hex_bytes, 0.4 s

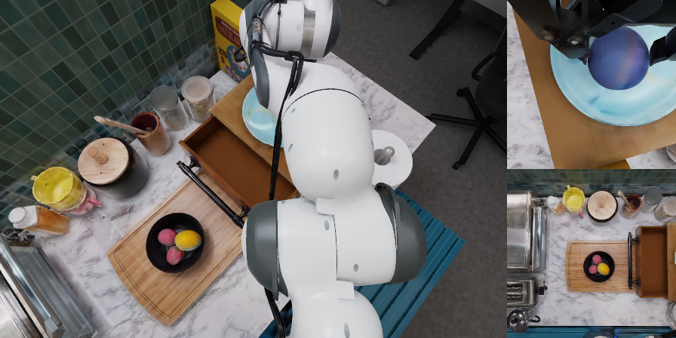R 101 728 530, -1 100 2, -87 0 -49, 77. Camera 943, 0 93 35, 100 0 0

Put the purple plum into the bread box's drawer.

9F9C3C8047EF807E188F5
